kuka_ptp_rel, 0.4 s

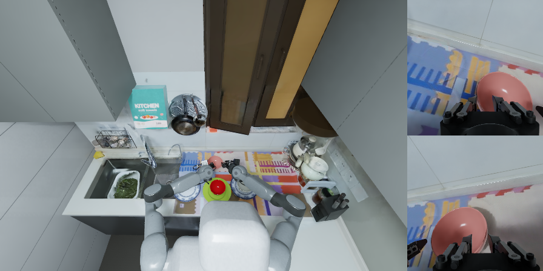R joints 1 50 -49 80 108 -18 31, 714 -99 96, 68 29 -67, 11 -95 -30, 29. L joints -6 -69 55 -74 -115 4 -57, 702 20 102, 72 -5 -69, 18 -95 25, 29. Camera -54 16 1272, 68 4 -74, 3 -100 -2

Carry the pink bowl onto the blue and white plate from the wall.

R: PTP_REL {A1 2.34, A2 3.14, A3 -3.44, A4 -7.39, A5 -2.11, A6 -2.00, A7 -5.87}
R: GRIP(30.0)
L: PTP_REL {A1 0.30, A2 -1.61, A3 0.43, A4 4.70, A5 1.39, A6 0.85, A7 3.53}
L: GRIP(30.2)
